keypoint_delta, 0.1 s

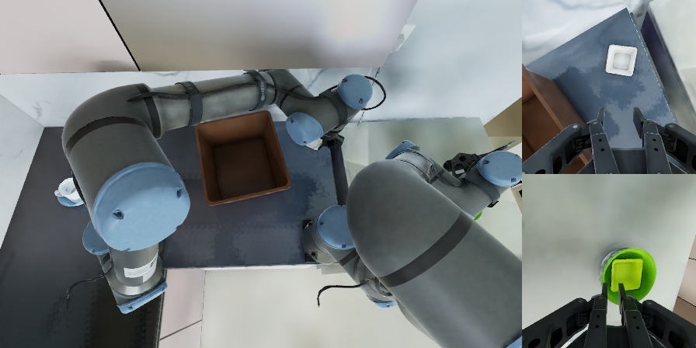R 600 785 244, 34 94 5, 93 -34 14, 15. L 163 744 440, -11 98 16, 91 17 -38, 41. Camera 890, -2 91 40, 100 2 0

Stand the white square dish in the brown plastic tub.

R500500500504498501496501499 L564541531459499500484490502
